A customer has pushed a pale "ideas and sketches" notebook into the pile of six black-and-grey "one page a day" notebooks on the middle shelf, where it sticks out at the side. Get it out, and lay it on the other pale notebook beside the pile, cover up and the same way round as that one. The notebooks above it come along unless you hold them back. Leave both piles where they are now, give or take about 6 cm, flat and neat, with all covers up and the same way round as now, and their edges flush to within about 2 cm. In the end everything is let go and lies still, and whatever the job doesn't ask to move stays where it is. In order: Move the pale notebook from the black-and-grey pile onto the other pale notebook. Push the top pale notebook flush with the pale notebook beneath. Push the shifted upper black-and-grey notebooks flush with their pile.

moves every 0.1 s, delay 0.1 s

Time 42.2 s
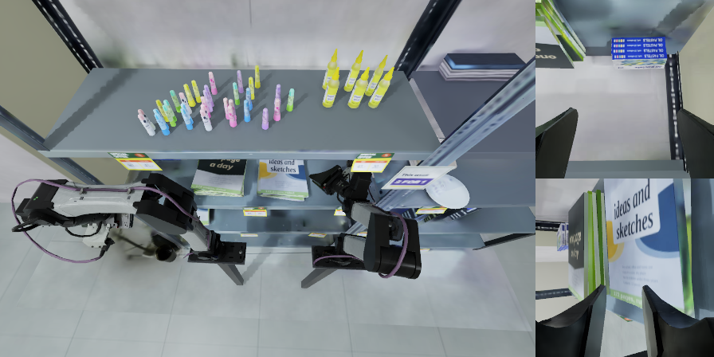C558 R548688372446532578547588497031 L387657329500587549400500501087

hold
hold
hold
R501511500497498498500
R502522500494496495500
R502519501495496495500
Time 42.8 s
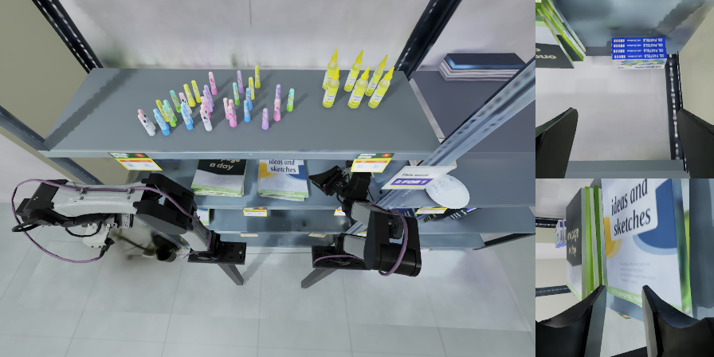C558 R548690372445534576548588496031 L387657329500587549400500501087

R502517501496496495500
R502515502497495495500
R501517502497495495500
R501513501497496496500
R500510500498497496500
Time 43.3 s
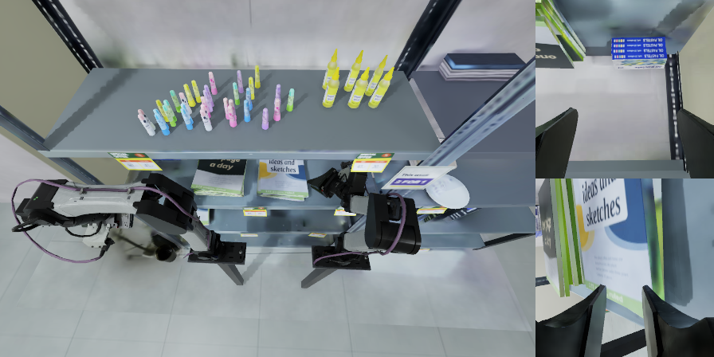C558 R548699372443543570554584492031 L387657329500587549400500501087

R499508501499497497500
R498509501498498497500
R499509501497498497500
R498508501498498497500
R499506502499499497500
